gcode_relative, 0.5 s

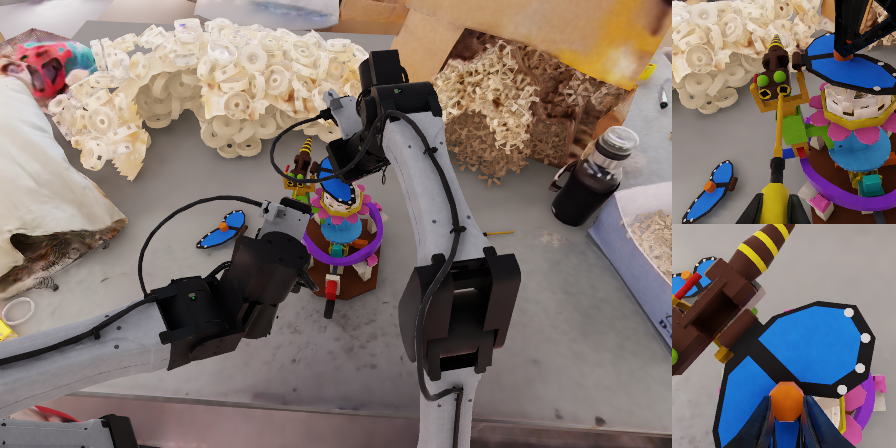R 464 -43 239, 35 42 -84, 64 -76 -11, 16. L 319 33 241, 93 2 -36, -8 -96 -26, 12. Camera -48 -95 761, 60 7 -80, 12 -99 0

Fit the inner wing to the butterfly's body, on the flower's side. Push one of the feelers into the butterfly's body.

T1 G91 G1 X-0.2 Y0.0 Z-0.2 A0.0 B0.0 C0.0 S0.7
T2 G91 G1 X0.3 Y0.0 Z-0.4 A0.0 B0.0 C0.0 S0.0
